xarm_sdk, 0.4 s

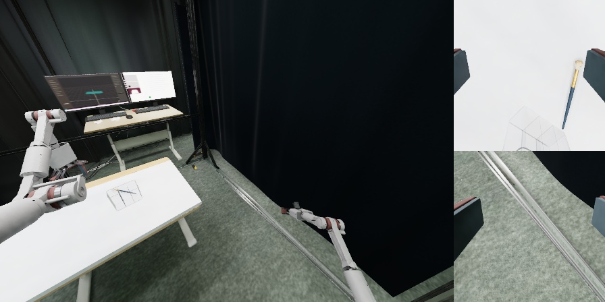R 701 -397 -161, 74 1 -67, 0 -100 -2, 78. L 647 717 144, 0 0 -100, 99 -13 0, 78. Base. Camera 104 -3 627, 86 -1 -51, -1 -100 -1
right.set_servo_cartesian([701.4, -396.7, -161.0, -178.2, -47.6, -1.5])
right.set_gripper_position(850)
left.set_servo_cartesian([646.6, 717.1, 144.1, -179.9, -0.1, 82.3])
left.set_gripper_position(850)
base.move(0.0, 0.0, 0.0)

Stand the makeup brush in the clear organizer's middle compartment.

right.set_servo_cartesian([701.4, -396.9, -161.0, -178.1, -47.6, -1.6])
left.set_servo_cartesian([646.5, 717.0, 144.1, -179.9, 0.0, 82.2])
base.move(12.6, 10.1, -2.3)
